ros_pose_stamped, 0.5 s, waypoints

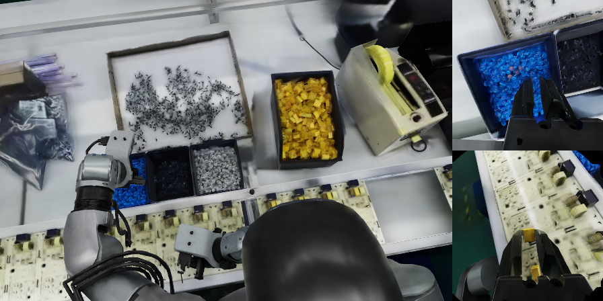R 121 157 90, 3 71 -70, 93 -28 -24, 16. L 325 267 66, 27 -11 -96, -22 -97 5, 10. Camera 64 81 798, 37 -5 -93, -13 -99 0
right_pose: {position: {x: 0.1209, y: 0.1572, z: 0.0901}, orientation: {x: -0.767, y: -0.512, z: -0.231, w: 0.312}}
right_gripper: {position: 0.0159}
left_pose: {position: {x: 0.3255, y: 0.2671, z: 0.0657}, orientation: {x: 0.983, y: -0.108, z: 0.142, w: 0.041}}
left_gripper: {position: 0.0101}

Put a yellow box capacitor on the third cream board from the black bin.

right_pose: {position: {x: 0.1120, y: 0.1651, z: 0.0844}, orientation: {x: -0.761, y: -0.512, z: -0.228, w: 0.327}}
right_gripper: {position: 0.0000}
left_pose: {position: {x: 0.3290, y: 0.2704, z: 0.0690}, orientation: {x: 0.983, y: -0.106, z: 0.147, w: 0.034}}
left_gripper: {position: 0.0099}
